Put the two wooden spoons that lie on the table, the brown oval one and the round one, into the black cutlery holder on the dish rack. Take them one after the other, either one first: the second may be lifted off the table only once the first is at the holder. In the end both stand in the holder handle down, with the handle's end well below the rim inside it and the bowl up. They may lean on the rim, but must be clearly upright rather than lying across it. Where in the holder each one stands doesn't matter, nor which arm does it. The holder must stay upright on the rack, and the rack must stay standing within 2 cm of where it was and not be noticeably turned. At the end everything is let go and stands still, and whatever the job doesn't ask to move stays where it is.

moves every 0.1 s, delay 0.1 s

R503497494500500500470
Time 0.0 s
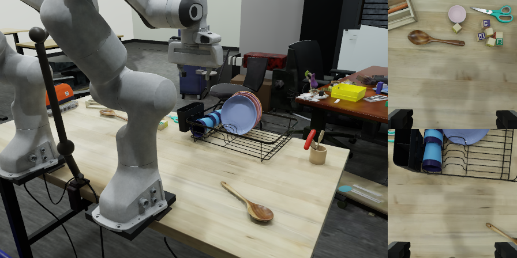C523 R500569520500600498585499448078e441487421 L397569588502600502587499450078e336486487

R506494489500500500470
R515488472501496500485
R523483455501493499507
R532485436503485498500
R535489424505479497500
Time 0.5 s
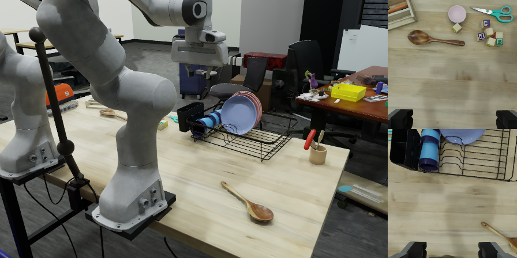C523 R505567514500600499587499451048e439489418 L397569588502600502587499450078e336486487

R533502420508473497500
R529514421509470497500
R525526426509469498500
R523534432509468498500
R523542439509469498500
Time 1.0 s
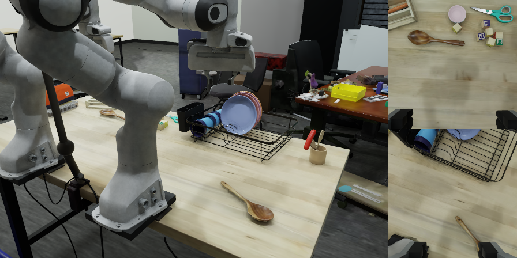C523 R521568486501600508598501482048e431499405 L397569588502600502587499450078e336486487

R524548443509469498500
R523554447508470499500
R523559450508470500500
R522566453506471501500e538489493
R523573455504472502500e554481497
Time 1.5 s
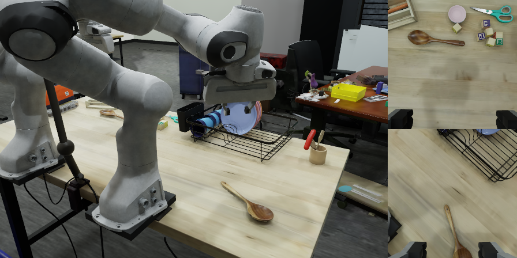C523 R531585464497598521598499520048e431505399 L397569588502600502587499450078e336486487

R522578460501477503500
R524580463499480503500
R523577468496485503500
R522575470494489502500
R518562476492492501500
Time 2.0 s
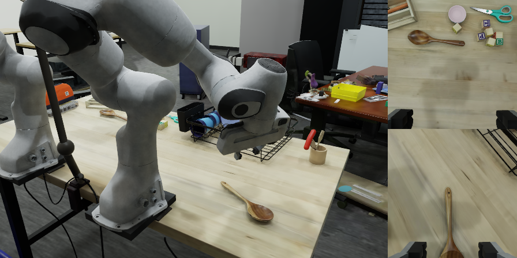C523 R537612451489595530591497542048e450501396 L397569588502600502587499450078e336486487

R514551480492494500500
R510535486493495500500e545500505
R507525490495496500500e530504500
R504514493497497500500
R503508496
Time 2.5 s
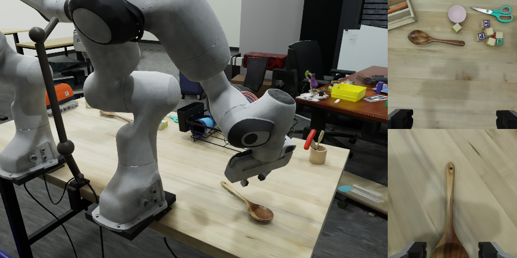C523 R541628445487596525588500547048e470499398 L397569588502600502587499450078e336486487

R503504498
R502504500
R502504500
R502504500
R502503501
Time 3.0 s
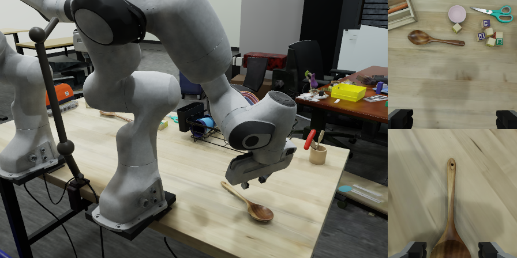C523 R541629444487596524588500548048e471499398 L397569588502600502587499450078e336486487

R502502501
R501500501
R501500501
hold
hold
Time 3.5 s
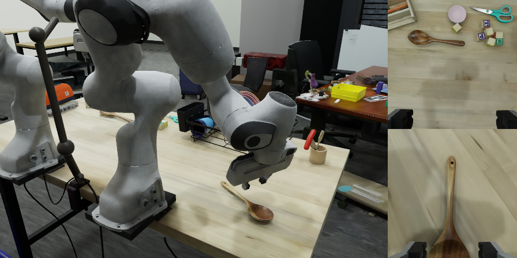C523 R542630444487596523588501548048e472500398 L397569588502600502587499450078e336486487

hold
R498505503501501500500
R496510505503501501500
R492521511511501505500
R488530517519501509500
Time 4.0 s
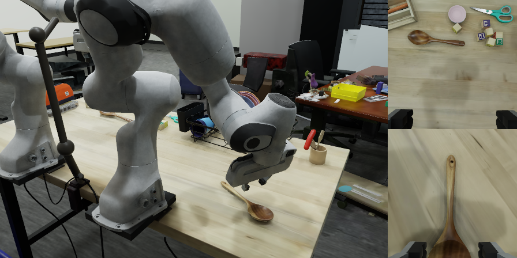C523 R541631444486596523588501547048e474501397 L397569588502600502587499450078e336486487

R488537522522501510500
R489541525522500509500
R493534523517500506500
R497526520511499503500
R501514512506498501500
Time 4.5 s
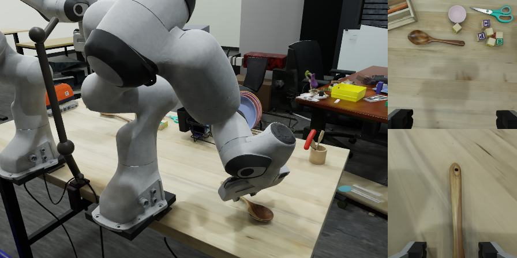C523 R536644450477588541589502545048e479515387 L397569588502600502587499450078e336486487

R504505505503498499500e503512493
R505500500
R505498498
R504498499
R503498499
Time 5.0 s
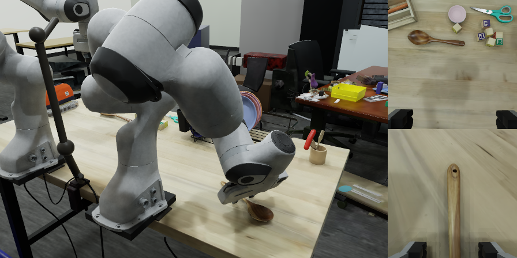C523 R535647453476587544589501546048e481520384 L397569588502600502587499450078e336486487

R503498500
R502498500
R502498501
R501498501
R500498501
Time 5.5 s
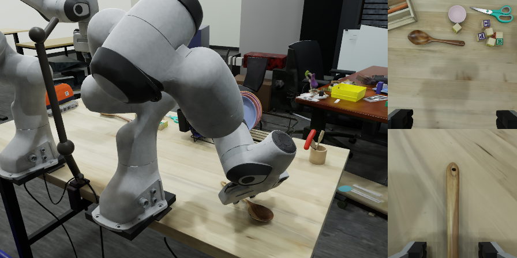C523 R536647452477587543588500547048e481520384 L397569588502600502587499450078e336486487

hold
hold
hold
hold
hold
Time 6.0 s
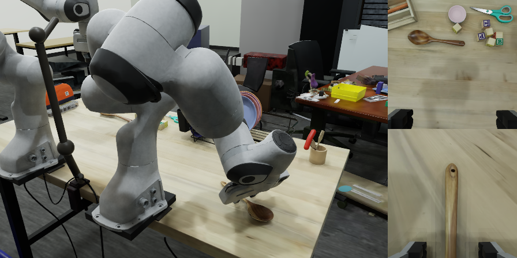C523 R536647453477587544588500547048e481520383 L397569588502600502587499450078e336486487

hold
hold
hold
hold
R500500500500500500460
R500500500500500500460
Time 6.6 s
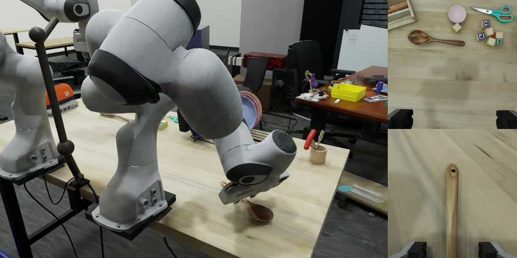C523 R536647453477587544588500547040e480520383 L397569588502600502587499450078e336486487

R500500500500500500469
R500500500500500500488
R500500500500500500488
R500500500500500500488
R500494503
R501489506
R503475516497500499490
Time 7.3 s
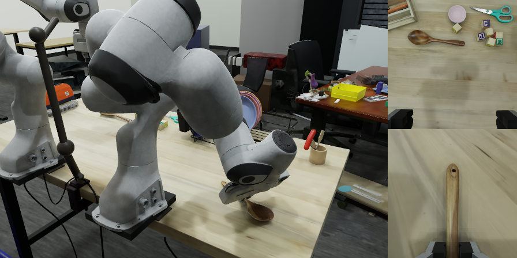C523 R537646453477587544588499547012e480520384 L397569588502600502587499450078e336486487

R503463525495499499490
R501452538487497495490
R497446544479494492490
R491447547472493490490
R485452547469492488490
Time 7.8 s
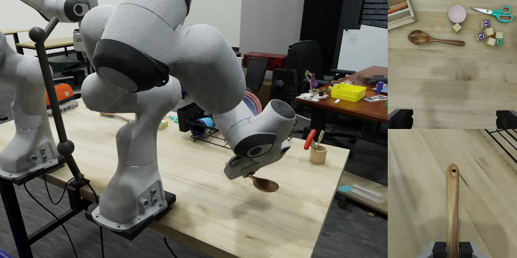C523 R541631467482591538585495552012e479512389 L397569588502600502587499450078e336486487

R481460546469493487490e496427586 L501502505500499500470
R479466544471494487490e491441577 L502505510500499500470
R477470546474494487490 L503513522499492501486
R478470548476494487490 L505521533497485502508
R476470554477494486490 L507531542494474503500
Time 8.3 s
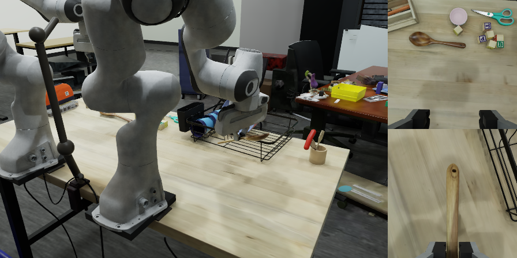C523 R536611489498600507578498562012e478492411 L397569590503600503588499453048e338486489

R475470560478494485490 L509538547492465503500
R474471565479494485490 L512545548490460503500
R473472572480494485490 L513548547489458502500
R470475577480495485490 L514551546489457500500
R468478580480495484490 L514552545489456499500
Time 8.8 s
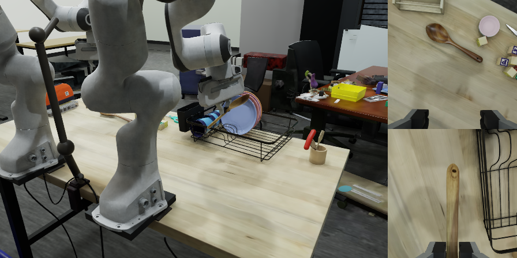C523 R525596512518597486571497571012e476485426 L397582604500600496600499495048e350480508

R467483581479495483490 L513554543490456498500
R465486582479495483490 L513555542490456498500
R464490583480495482490 L512557540490456497500
R463492584480495481490 L511559539491455496500
R463495582483497483490 L510563537492459496500
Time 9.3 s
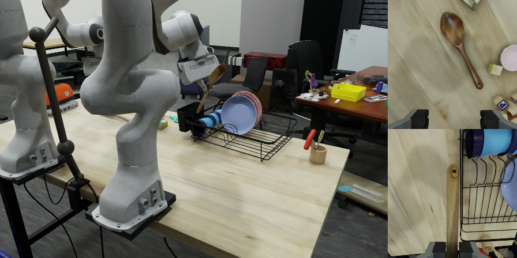C523 R512584540540587470562498578012e471481452 L400600618508599488587499549048e361482533

R463498581485498485490 L508566536493463496500
R469502571489500489490 L507562531495473497500
R474505562492501493490 L506558527496482498500
R481508545494502496490 L506544520497489499500
R487509532495502499490 L506533515498494499500
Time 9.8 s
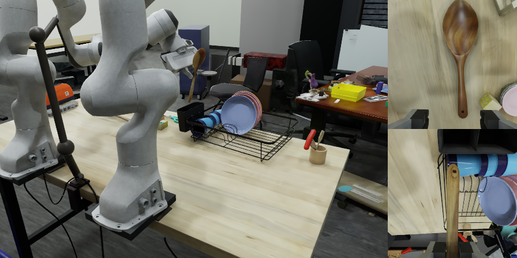C523 R500579565555575463558497581012e458484478 L401621628517598486564500577048e368489553

R491509518496501500490 L505519510499496499500
R493510509497501501490 L505510507500497499500
R493511504497501501490 L504505505
R492511502497501502490 L504504503
R492512502497501502490 L503504502
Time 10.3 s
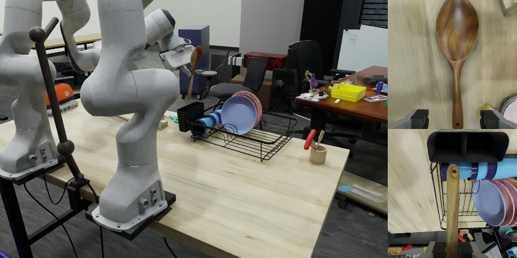C523 R499578571556573462559497581012e455487485 L402626631517597486562500578048e370493559

R492512502497501502490 L503504502
R494511503 L503504501
R496508503 L502504501
R499505503 L502504501
R501501501 L501503501
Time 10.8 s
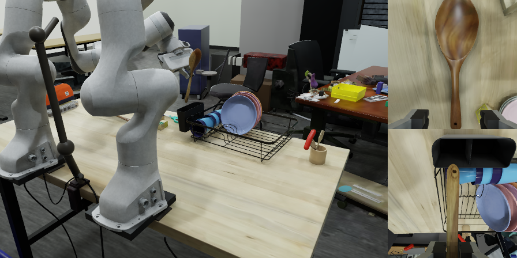C523 R497581571555573460559500581012e454488487 L403627631518597486560500580048e370494560

R502498500
R502497499
R501497498
R500498498
R499499498
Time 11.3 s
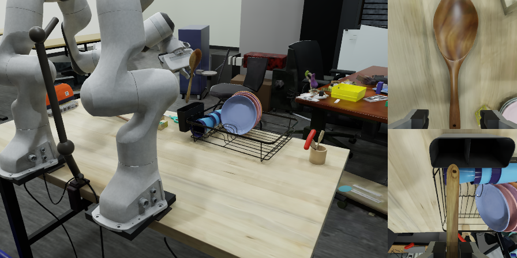C523 R497582572555573459560500580012e453488488 L403628632518597486560500580048e370494561

R498499498
R498499498
R499499498
R499499497
R500499497
R500500497
R500500497
R500501497
R500501498
hold
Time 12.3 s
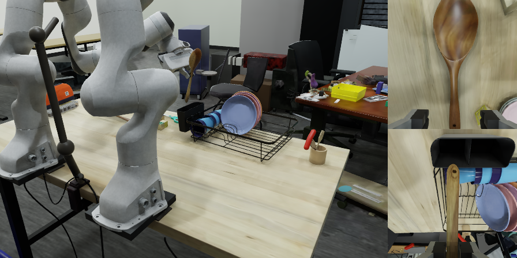C523 R497581572555573459559501580012e453488488 L403628632519597486560500580048e370494561

hold
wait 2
R499503501 L498505501499500499500
R497506500 L497511502498500498500
R496514500 L495524504492500490500
R495522501 L494536506487501483500
